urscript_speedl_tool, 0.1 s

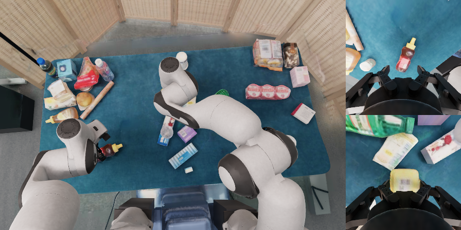R -5 1062 372, 2 100 0, -75 1 -66, 85. L -338 984 89, -8 99 -10, 72 -2 -70, 85. Camera 1100, 0 97 24, 100 0 0

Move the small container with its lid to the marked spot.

speedl(in_tool([0.000, 0.000, 0.000, 0.00, 0.00, 0.00]), a=5) # right
rq_move(0) # right
speedl(in_tool([0.000, 0.000, 0.000, 0.00, 0.00, 0.00]), a=5) # left
rq_move(1) # left
